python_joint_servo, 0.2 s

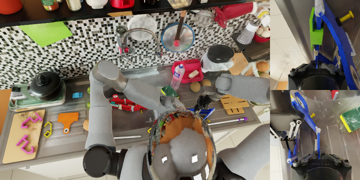R joints -107 -61 40 104 66 1 -42, 415 -230 160, -3 26 -97, 99 12 0, 6. L joints 146 76 -90 -110 78 -15 12, 336 -240 161, 9 -70 -71, 99 12 0, 6. Camera -108 80 1127, 54 7 -84, 12 -99 0
right.servo_j([-1.874, -1.069, 0.705, 1.816, 1.150, 0.018, -0.733])
right.gripper.move(0.006)
left.servo_j([2.546, 1.331, -1.565, -1.922, 1.370, -0.258, 0.206])
left.gripper.move(0.006)

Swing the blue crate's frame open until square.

right.servo_j([-1.888, -1.084, 0.720, 1.802, 1.164, 0.013, -0.735])
right.gripper.move(0.000)
left.servo_j([2.547, 1.331, -1.566, -1.921, 1.370, -0.258, 0.204])
left.gripper.move(0.000)
